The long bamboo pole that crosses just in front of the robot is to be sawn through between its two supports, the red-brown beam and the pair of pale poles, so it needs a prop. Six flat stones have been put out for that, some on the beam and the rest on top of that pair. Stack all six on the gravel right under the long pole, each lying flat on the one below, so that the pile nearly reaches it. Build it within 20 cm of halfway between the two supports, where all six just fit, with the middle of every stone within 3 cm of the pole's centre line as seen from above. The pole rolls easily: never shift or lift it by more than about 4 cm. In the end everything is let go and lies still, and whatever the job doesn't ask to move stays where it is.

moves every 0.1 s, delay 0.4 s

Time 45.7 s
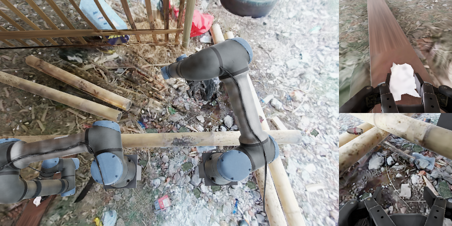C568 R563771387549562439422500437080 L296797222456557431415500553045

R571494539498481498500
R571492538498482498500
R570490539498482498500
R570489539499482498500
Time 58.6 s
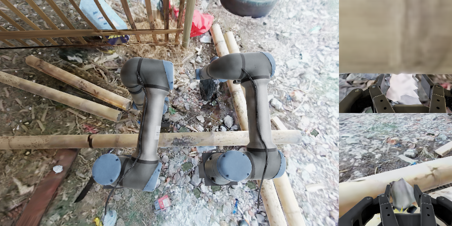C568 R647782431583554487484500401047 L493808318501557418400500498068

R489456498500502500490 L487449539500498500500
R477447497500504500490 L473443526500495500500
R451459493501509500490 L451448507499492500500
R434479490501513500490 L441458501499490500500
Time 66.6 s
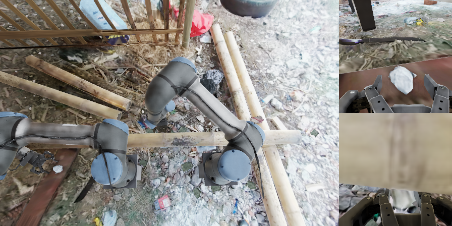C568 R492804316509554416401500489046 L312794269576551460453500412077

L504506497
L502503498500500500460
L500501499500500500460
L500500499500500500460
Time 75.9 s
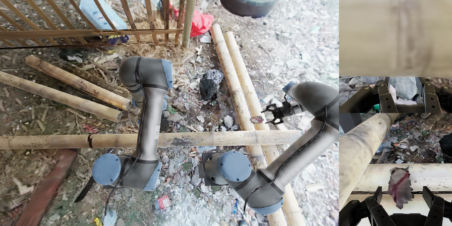C568 R665778352420559487484500599077 L492803317501552414400500498048

R497504497
R493508495
R492511495
R494511497
R496510499
R497509499
R498505499500500500460
R499503499500500500460
R499501500500500500460
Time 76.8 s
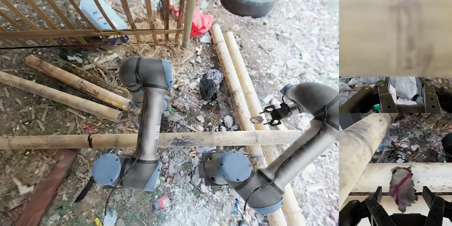C568 R663781350420559487484500599077 L492803317501552414400500498048

R500500500500500500460
R500500500500500500460
R500500500500500500460
R500500500500500500460
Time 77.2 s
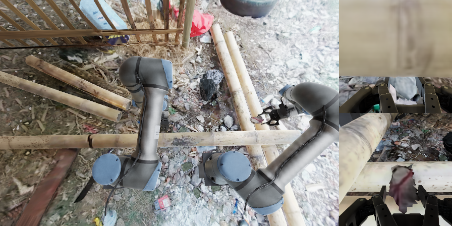C568 R662783350420559487484500599057 L492803317501552414400500498048

hold
hold
hold
hold
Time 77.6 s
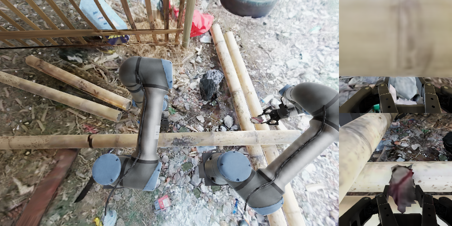C568 R662783350420559487484500599052 L492803317501552414400500498048

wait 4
R500488500 L500500500500500500524
R499476500 L500500500500500500524
R490456505500497500490 L500500500500500500524
R481446510501495499490 L500500500500500500518
R458458520501489500490 L500497511500500500506
R442476526500486500490 L500494522
R430496532500482500490 L501489541
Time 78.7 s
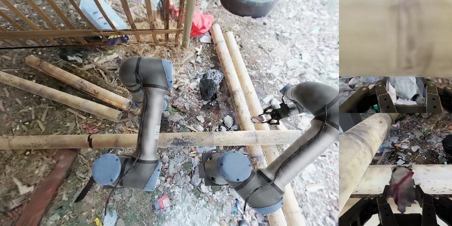C568 R662778350420558487484500599052 L492803317501552414400500498060

R430501531500482499490 L501486551
R429506530501482499490 L501472556
R428506529501482500490 L500459552
R426505526500482500490 L488447545
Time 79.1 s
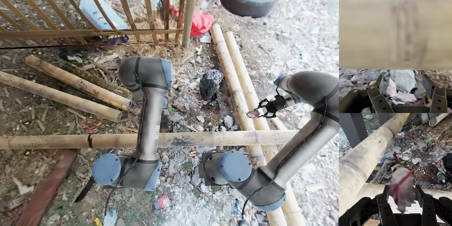C568 R646766356422558476470500596052 L492802322501552414400500498072

R426505524500482500490 L475444540502500500500
R425505519500482500490 L455450536504500500500
R425504517501482500490 L446459535505500500500
R424503513501482500490 L437467531505500500500
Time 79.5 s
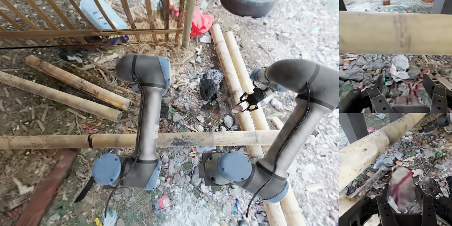C568 R619768366430559459450500586052 L492791340501552414400500498072

R423502512501483500490 L435467528504500500500
R423501508500483500490 L432467523505500500500
R422500506500483500490 L431468520505500500500
R422500501500482500490 L430468515505500500505
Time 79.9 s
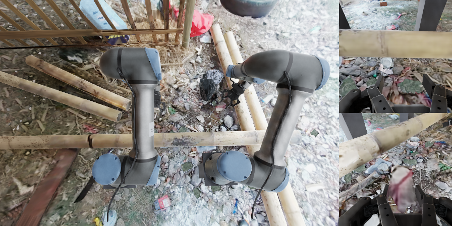C568 R592771372441558444431500573052 L476774353501555417400500498072

R422500499501482500490 L429469511504500499505
R422502495500482500490 L429468505504500499512
R422504493500482500490 L428469501505500500508
R423508489500482500490 L429468495505500500510
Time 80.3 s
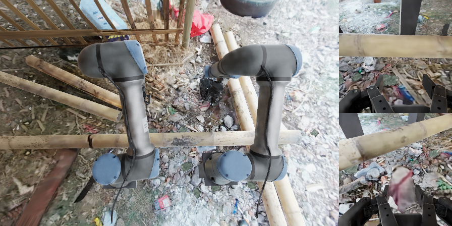C568 R564772373455558433417500556052 L451763360501560420400500498072

R424511486500482500490 L428469492505500500500
R426515484500482500490 L429472486505500500500
R426517483500482500490 L429475483505500500500
R432522478500483500490 L443500480504500500500
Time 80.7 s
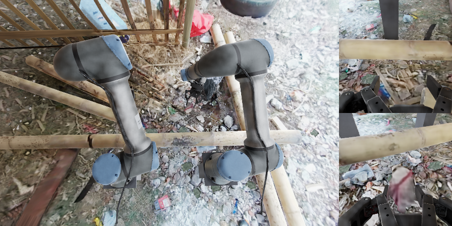C568 R535773371471558424406500535052 L425751361502565424400500498084

R436526475500484500490 L456522480
R453535470500488500490 L478535484
R465540469501492500490 L490530488
R484536472500496500490 L500518495
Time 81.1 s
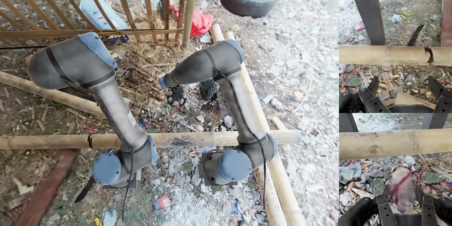C568 R509778364489558420401500513052 L400742356502570428400500498088

R492528478 L500508497
R499514489
R500506495
hold
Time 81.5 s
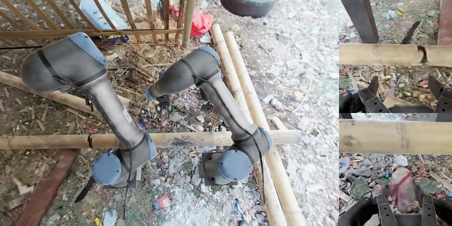C568 R492791353501559419400500499052 L392752350501571429400500498088

hold
R500501488
R500502476
R499503460
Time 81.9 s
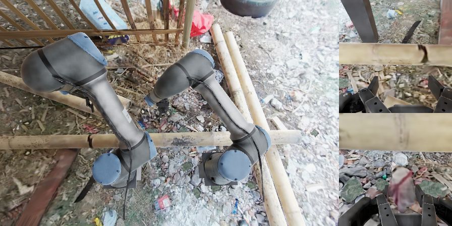C568 R491796349502558419400500498052 L392753350501571429400500498088

R498503455
R498502452
R498501456
R498500464
R498500470
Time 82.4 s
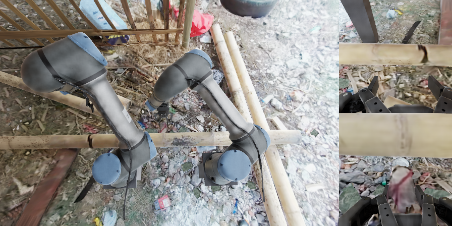C568 R492797339502558419400500498052 L392753350501570429400500498088

R498499484
R498499494
R498499501
R499499501
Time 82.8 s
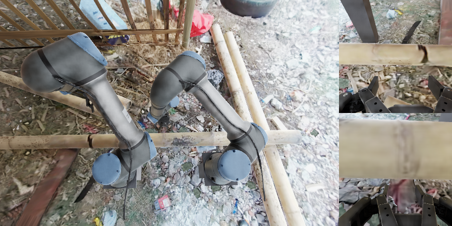C568 R492798323502558419400500498052 L392753350501570429400500498088

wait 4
R499500501501501499490
R499501501
R499502501
R500502500
R500503500
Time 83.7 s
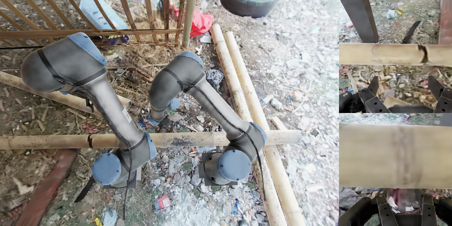C568 R492798320502559419400500498052 L392753350501570429400500498088

R501504499
R501505499
R501504499
R501504499
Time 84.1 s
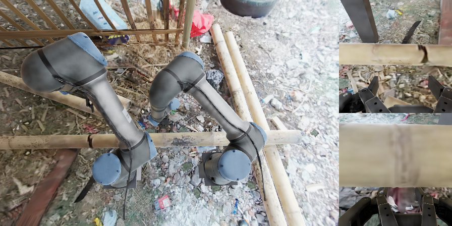C568 R492798321501559419400501499052 L392753350501570429400500498088

R501504499
R501504499
R500500500
hold
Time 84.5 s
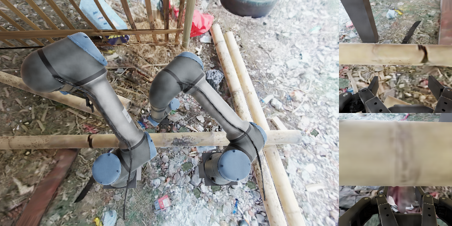C568 R492799321501559419400501499052 L392753350501570429400500498088

hold
hold
hold
R500500500500500501524
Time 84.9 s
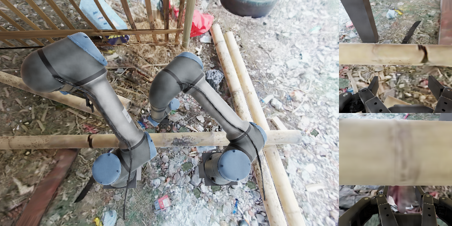C568 R492800321501559419400500499052 L392753350501570429400500498088

R500500500500500501524
R500500500500500501524
R500500500500500500520
R501497512500500500507
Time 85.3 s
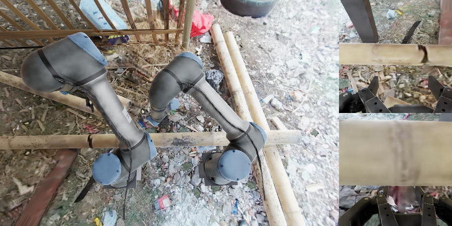C568 R492799321501559419400501499052 L392753350501570429400500498088

R501494525
R501489547
R501486558
R502484566500500501508
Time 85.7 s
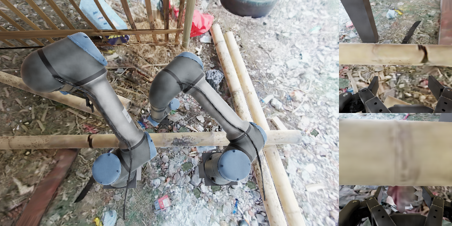C568 R492799321501559419400500499076 L392753350501570429400500498088

R502485564500500500508
R502488551500500500512
R502493537500500500505
R502497516
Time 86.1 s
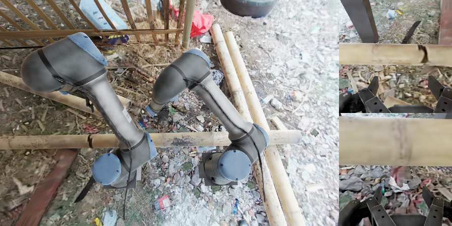C568 R491796337501559419400500499076 L392753350501570429400500498088

R501500507
R502501498
R501501499
hold
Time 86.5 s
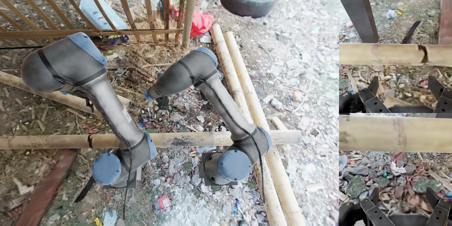C568 R491791355501559419400500499088 L392753350501570429400500498088

hold
hold
hold
hold
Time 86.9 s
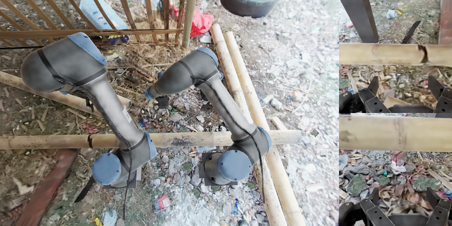C568 R491791356501559419400500499088 L392753350501570429400500498088

hold
hold
hold
hold
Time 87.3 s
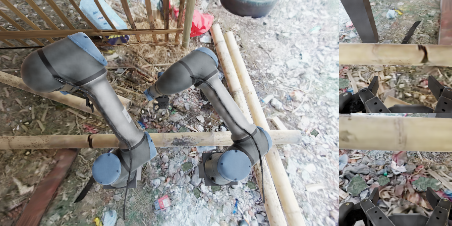C568 R491791356501559419400500499088 L392753350501570429400500498088

hold
hold
hold
hold
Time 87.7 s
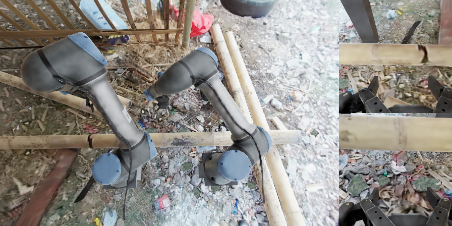C568 R491791355501559419400500499088 L392753350501570429400500498088

done
